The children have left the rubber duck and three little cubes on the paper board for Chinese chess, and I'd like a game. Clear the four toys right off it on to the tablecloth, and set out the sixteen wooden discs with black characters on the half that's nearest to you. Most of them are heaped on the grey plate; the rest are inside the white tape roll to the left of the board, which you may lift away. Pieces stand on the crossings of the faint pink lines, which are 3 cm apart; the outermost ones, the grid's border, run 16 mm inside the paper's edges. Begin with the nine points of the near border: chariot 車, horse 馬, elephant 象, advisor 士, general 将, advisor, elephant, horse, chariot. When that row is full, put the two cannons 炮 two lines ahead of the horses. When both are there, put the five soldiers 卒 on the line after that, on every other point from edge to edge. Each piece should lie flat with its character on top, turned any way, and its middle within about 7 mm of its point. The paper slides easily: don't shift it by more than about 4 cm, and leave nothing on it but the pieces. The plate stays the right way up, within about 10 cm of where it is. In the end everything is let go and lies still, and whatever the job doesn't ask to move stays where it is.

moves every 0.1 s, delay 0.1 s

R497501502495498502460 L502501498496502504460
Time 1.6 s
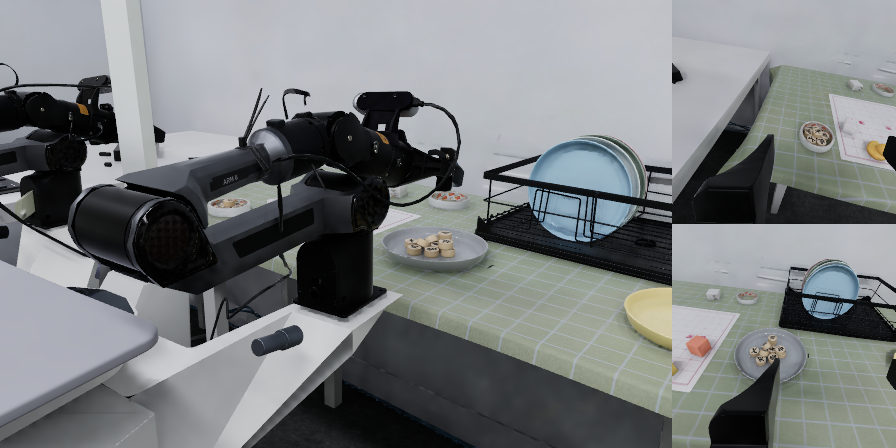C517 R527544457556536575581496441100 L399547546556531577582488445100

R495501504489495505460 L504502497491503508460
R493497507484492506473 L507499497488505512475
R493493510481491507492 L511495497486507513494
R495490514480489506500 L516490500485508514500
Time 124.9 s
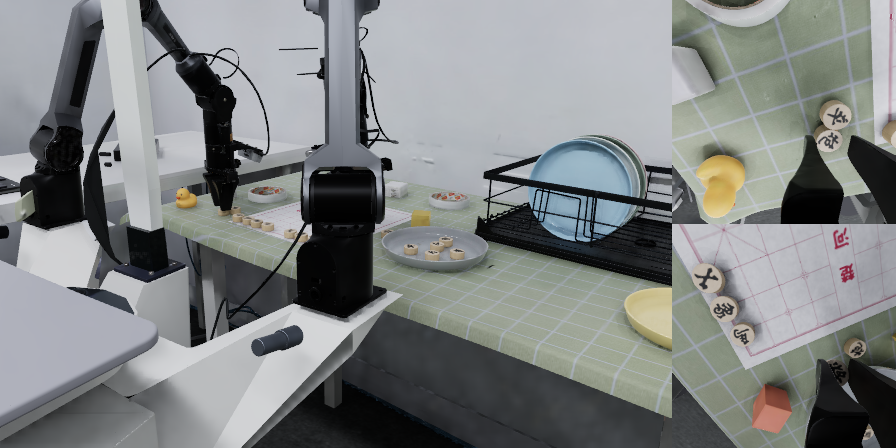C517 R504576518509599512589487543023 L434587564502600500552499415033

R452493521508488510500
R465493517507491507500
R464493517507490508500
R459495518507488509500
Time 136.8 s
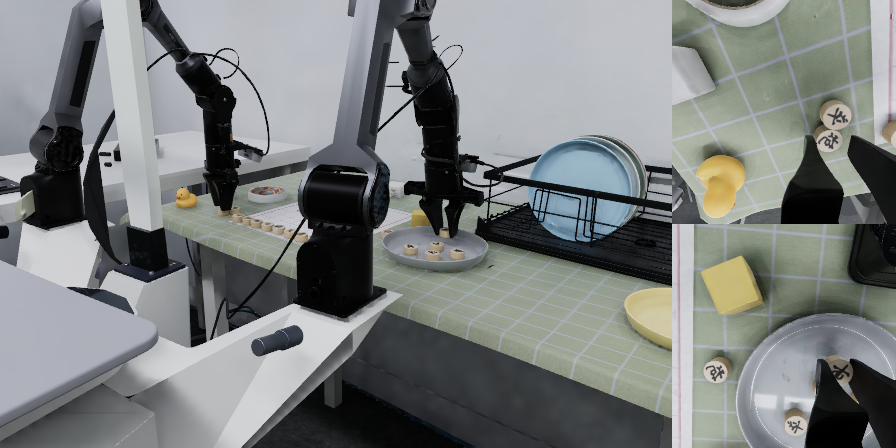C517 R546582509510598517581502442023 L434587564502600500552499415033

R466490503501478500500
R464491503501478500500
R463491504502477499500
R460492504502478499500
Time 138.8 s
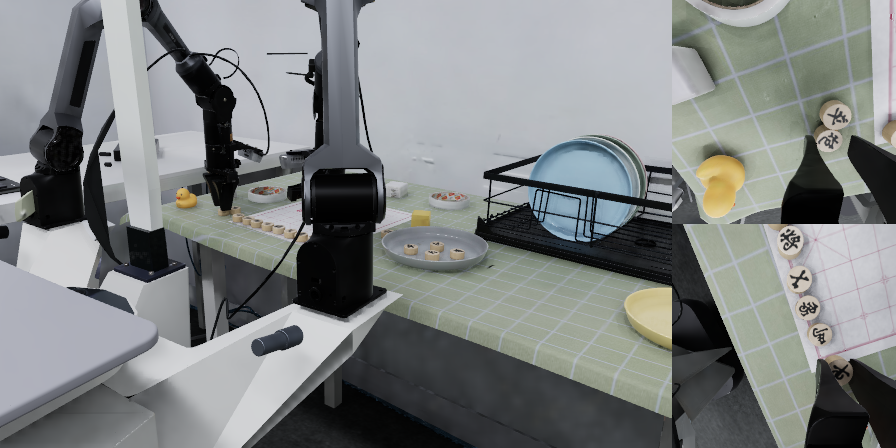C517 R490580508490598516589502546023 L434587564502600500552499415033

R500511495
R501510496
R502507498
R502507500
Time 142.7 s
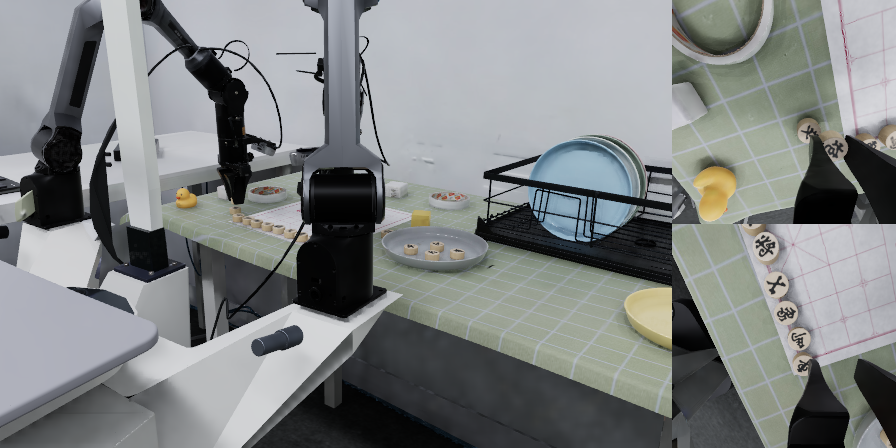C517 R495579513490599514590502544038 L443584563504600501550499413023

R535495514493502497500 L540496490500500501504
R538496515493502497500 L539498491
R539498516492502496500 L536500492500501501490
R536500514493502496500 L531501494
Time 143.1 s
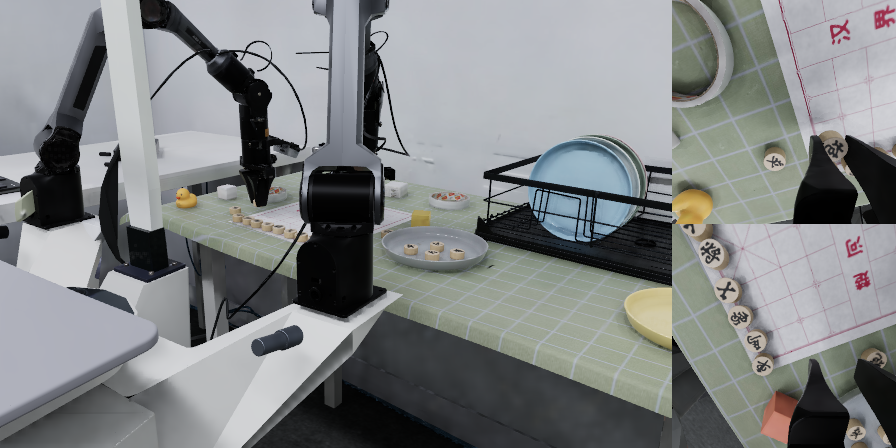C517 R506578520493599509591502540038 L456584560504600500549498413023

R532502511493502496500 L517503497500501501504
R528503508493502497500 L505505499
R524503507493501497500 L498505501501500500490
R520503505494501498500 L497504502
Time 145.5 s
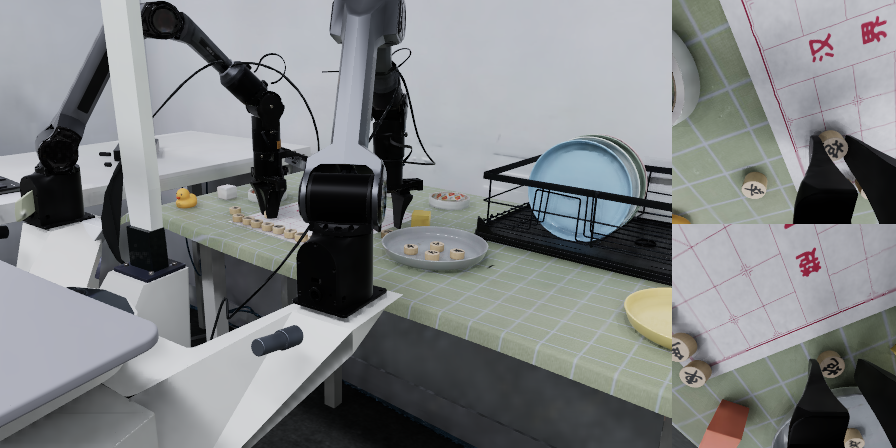C517 R519586525498600499593502538038 L460590558503600500549498413023

R499510500 L500500500500500500504
R499505500
R499503501 L500500500500500500490
R500502501500500500478 L500500500500500500515
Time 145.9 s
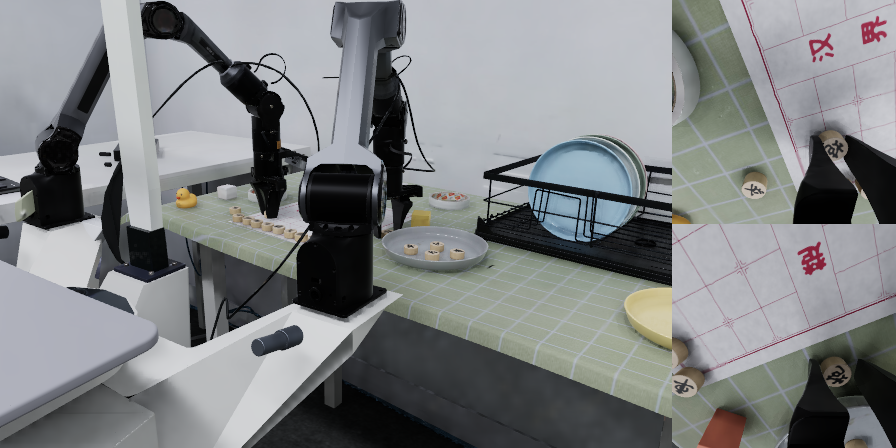C517 R519588524498600499593502538038 L460590558503600500549498413023

R499501501500500500478 L500500500500500500516
R499501501500500500489 L500500500500500500510
R499501501500500500493
R499500501500500500493
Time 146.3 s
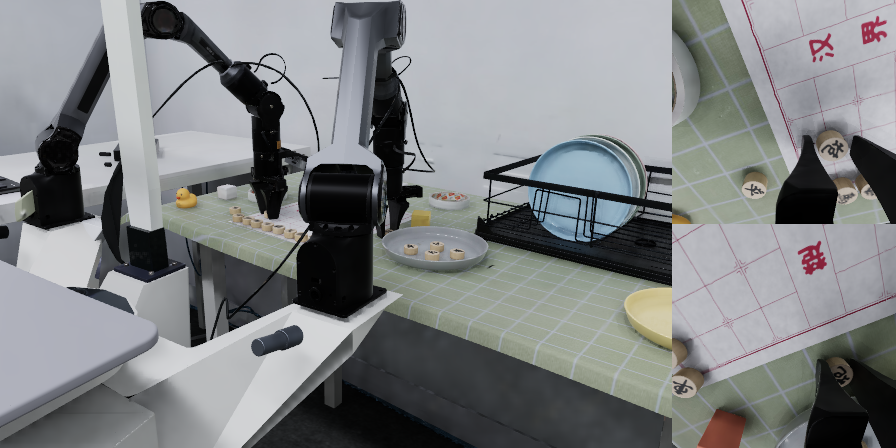C517 R519589525498600498593502538024 L460590558503600500549499413037

R500500501500500500493
R500489502 L502487501
R500477504502500500490 L503474503501500499500
R500470503 L493473506500493499500
R500466502501500500504 L483476509500487500500
R485473501 L476484514500483500500
R470483499499499500490 L472490516500482500500
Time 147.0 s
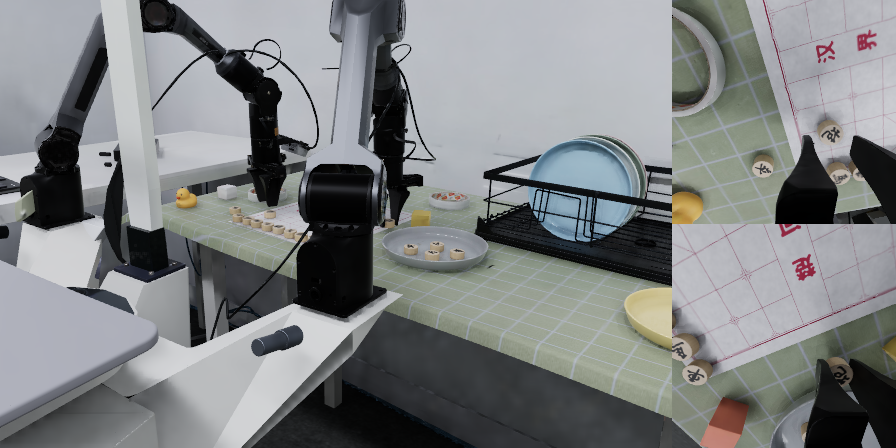C517 R519583525499600499593502537023 L458583560504600501555499416037

R469490499 L477493513500486499500
R464496499499499501504 L479495512500487499500
R462499500 L479496512500487499500
R462501501500501501490 L479497513501487499500
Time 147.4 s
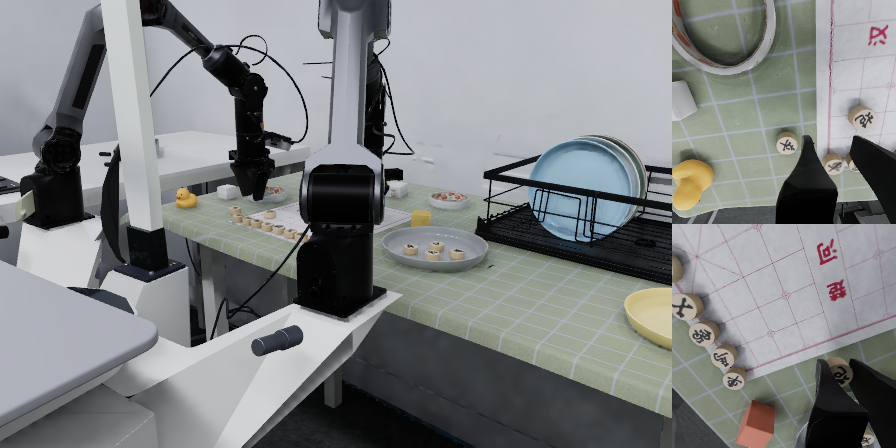C517 R508581526498600499592502539023 L449581563502600500567499426037

R464502503 L481499513501487498500
R468503504501501501504 L484500511501487498500
R474504504 L487501509501488498500
R480503506502501500490 L490500507501490498500
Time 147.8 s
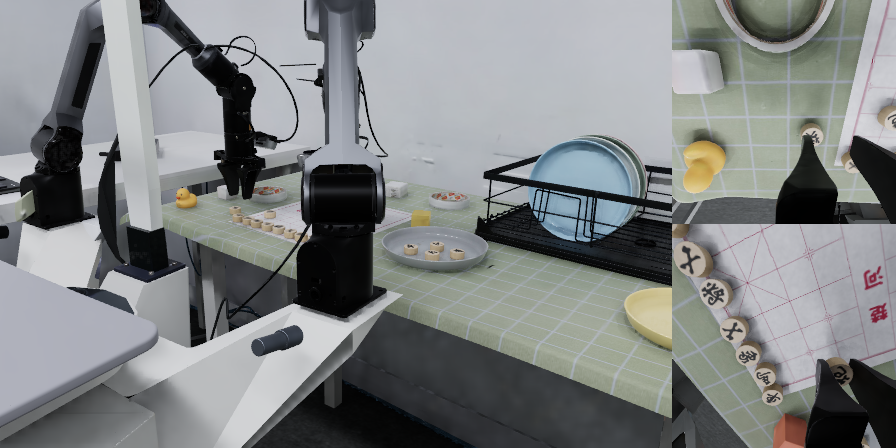C517 R496582526498600498592503539023 L442582566502600501577499436037

R489504503 L494503504501494499500
R495505501501501500504 L497506501500497499500
R500506498 L499507499
R501507495499500500490 L498508498
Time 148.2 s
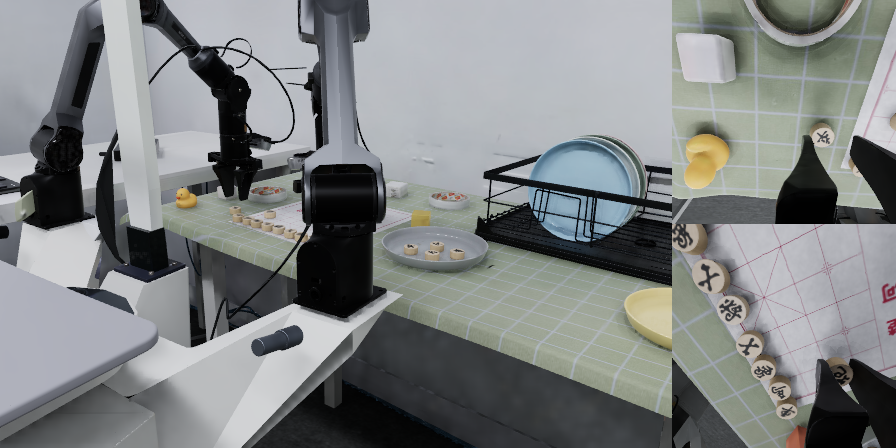C517 R492584527498600500593502538023 L440583567502600501580499441037

R501506495 L498509498
R501507496499500500504 L498510498
R501507497 L498510497
R501507497500500500490 L499509497
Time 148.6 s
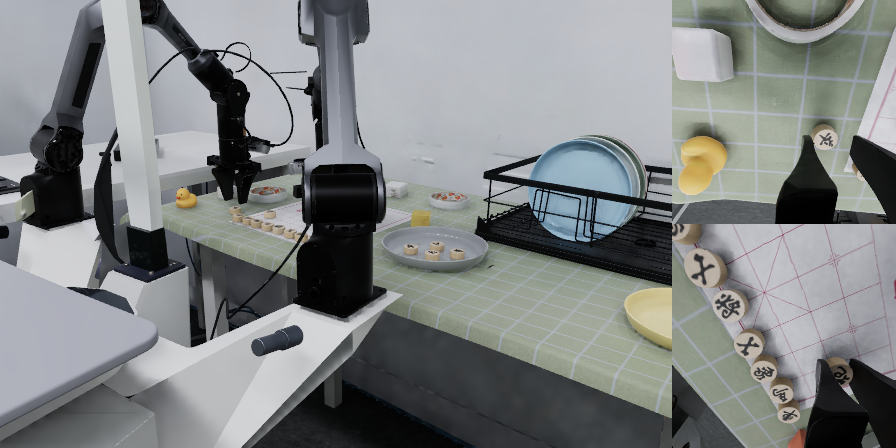C517 R493586526498600499593502538023 L439585567502600502580499441037

R501504497 L499507498
R501501498500500500504 L499505498
L500503499
R501500499500500500490 L500503499
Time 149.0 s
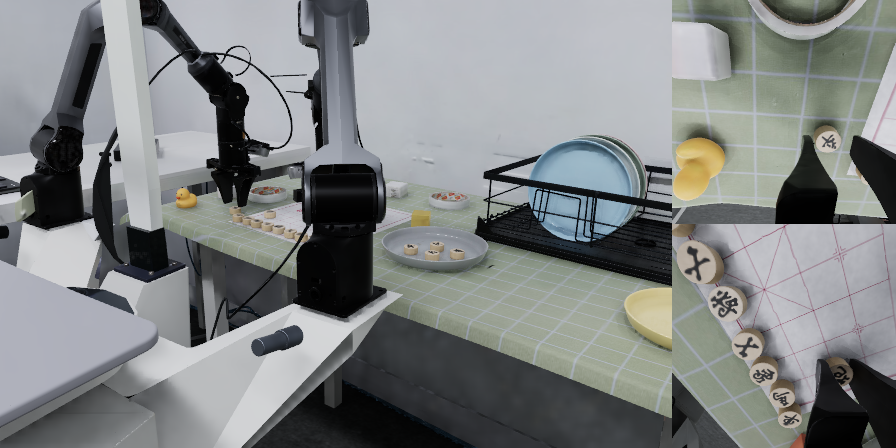C517 R493588525498600499593502538023 L439586567503600502580499441037

L500503499
R501499499500500500504 L500503499
L500502499
R501499500500500500490
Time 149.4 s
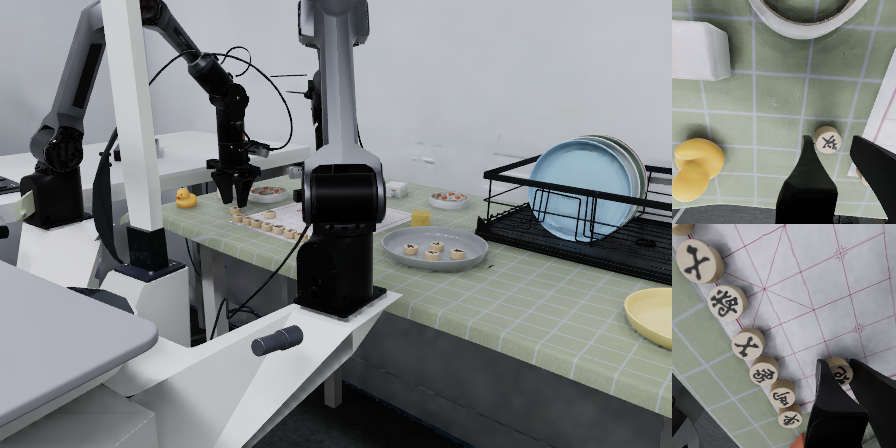C517 R493588525498600498593502538023 L439587567503600502581499441037

hold
R501499500500500500504
L500506499500500500505
R501499500500500500490 L500512500500500500505
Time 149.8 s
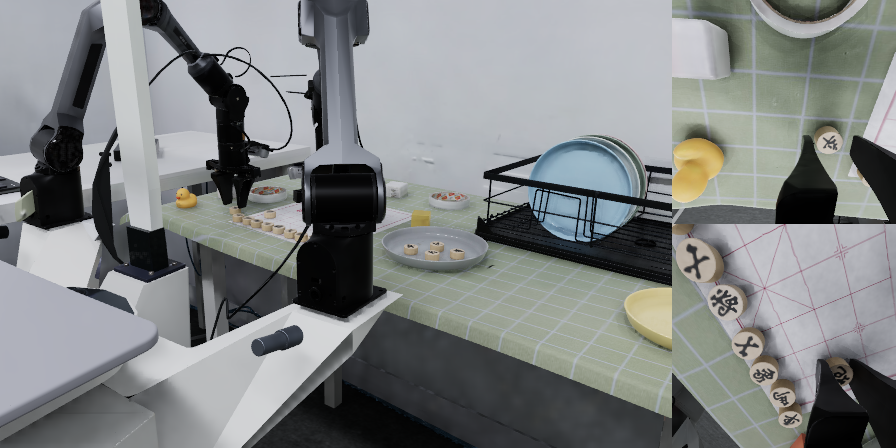C517 R493588525498600498593502538023 L439587567503600502581499441038

L500512500
R501499500500500500504 L500509500
L500504500
R500500500500500500490
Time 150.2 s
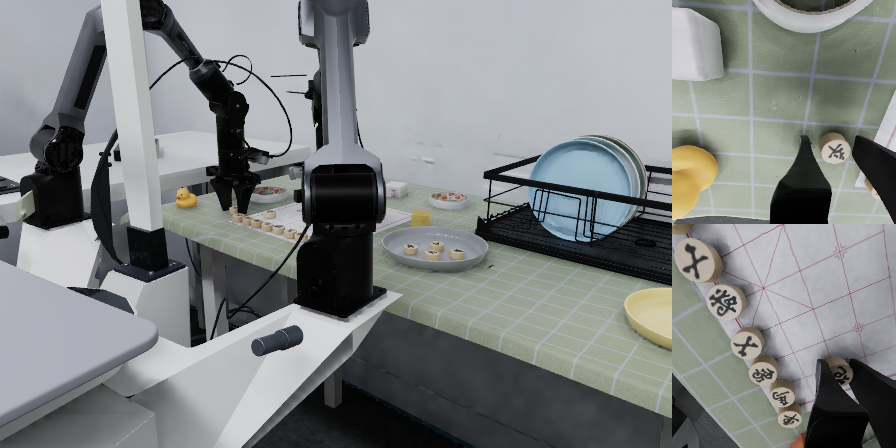C517 R493588525498600498593502538023 L438591566502600502581499441041

R500500500500500500515 L500500499500500500474
R500500500500500500516 L500500499499500501474
R500500500500500500510 L500500500499500501487
L500500500500500500493
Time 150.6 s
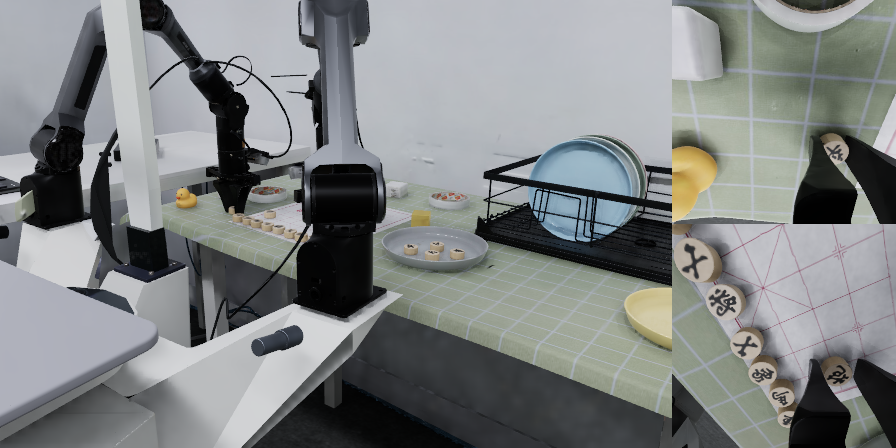C517 R493588525498600498593502538037 L438591566502600502581499441023

L501499500500500500493
L501500500500500500493
R499487502 L503488502501500499490
R499474503501500500500 L506476505
R510471495501496500500 L516475504501500498504
R521474486500492500500 L526477503501501499500
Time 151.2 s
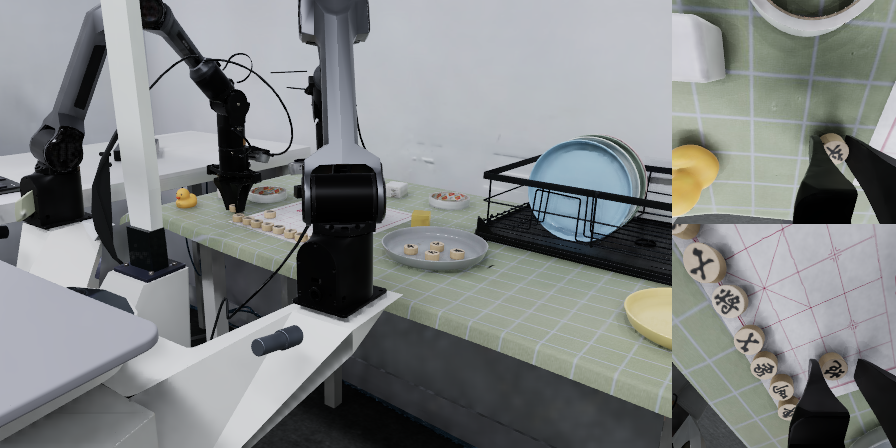C517 R493584525498600499593502538038 L439589567502600502581499441023

R521485485499492500500 L523484501501501499490
R525492481499491499500 L528490500
R528493479500490499500 L532495501500500500504
R525493483501491500500 L529496501
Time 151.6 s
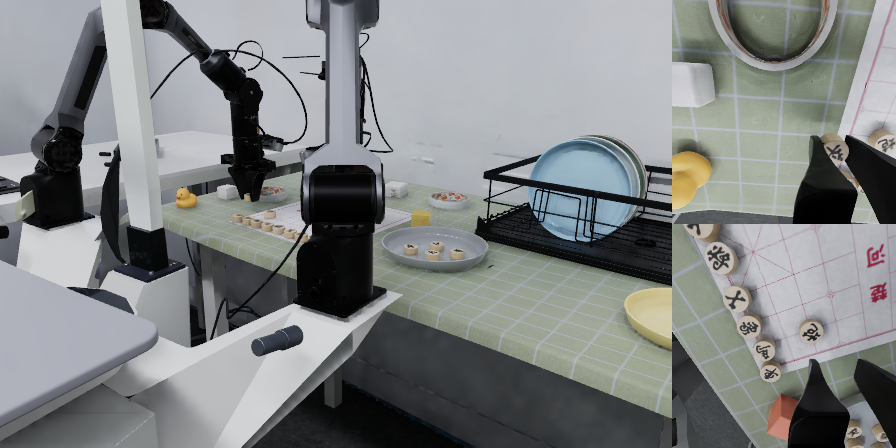C517 R501579520499600498589502545038 L448584568504600502581498441023

R528495484502491500500 L526498501500500500490
R530496482502490500500 L524500502
R531497480502490499500 L524502502500500501504
R532499479501490499500 L514505501
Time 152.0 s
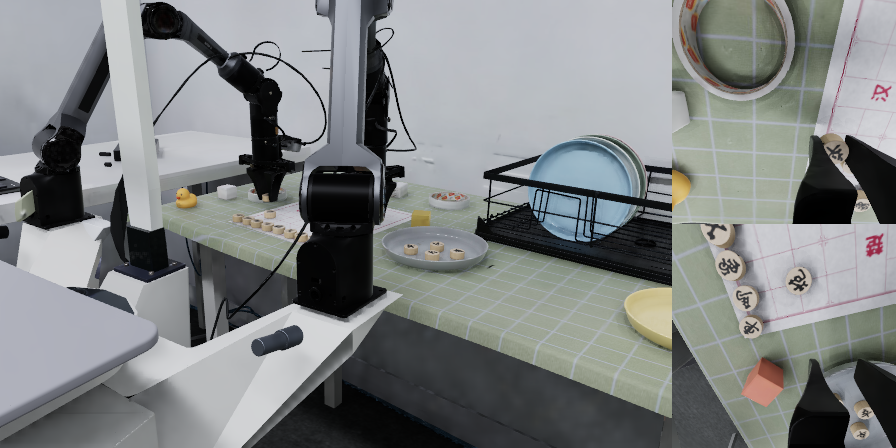C517 R511577513499600498584502554038 L458585569504600502581498441023

R532500479501489500500 L503509500500500500490
R528501483501490500500 L497509500
R524502485502490500500 L496508499501501500504
R520504488502491500500 L497507499
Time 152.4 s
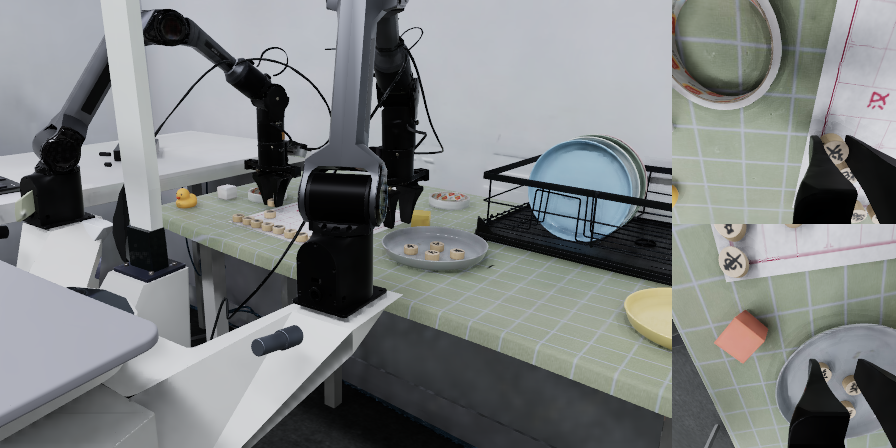C517 R522577505500600497578502563038 L459587568503600501581498441023

R517504490502492500500 L497506499501501500490
R513503493501494500500 L498504500
R506505496501496500500 L499502500500501500504
R501507498
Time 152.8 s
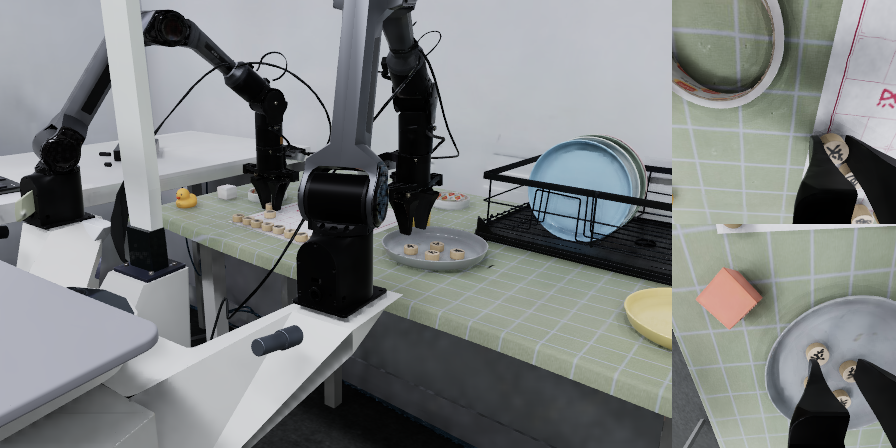C517 R528579501500600498572501569038 L458589568502600501581499442023

R498509499 L499500501501501500490
R498510499500500501500
R498509499 L500499501501501500504
R497510498
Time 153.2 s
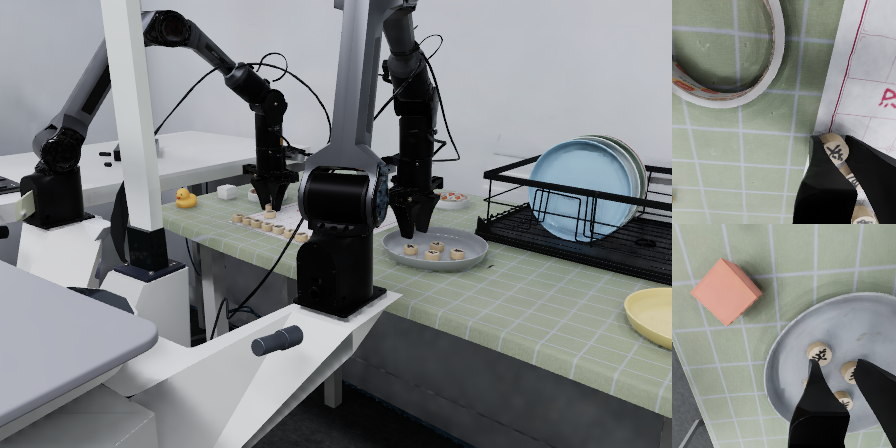C517 R528580500501600499571500570038 L458590568502600501581499442023

R496511498 L500499501501500500490
R496511498
R496509499 L500499501500500500504
R497506500
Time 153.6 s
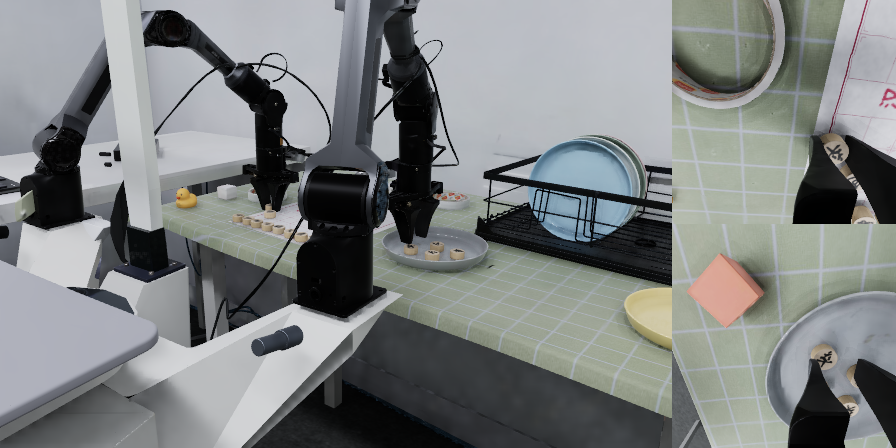C517 R528582500500600499571501570038 L458590568502600501581499441023

R497505500 L500499500500500500490
R497504500
R497504500 L500499500500500500504
R497504500 L500499500500500500490
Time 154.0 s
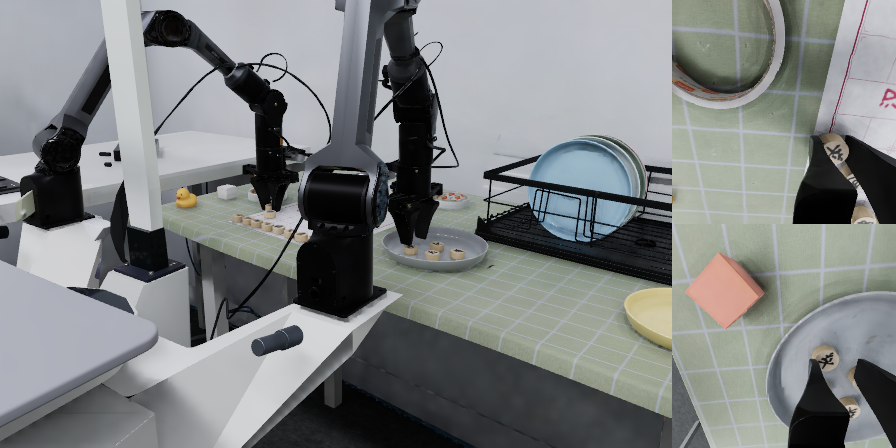C517 R528583499500600499572501570038 L458590568502600501581499441023

R498502500 L500499500500500500493
R498501501 L500499500500500500493
L500499500500500500493
hold
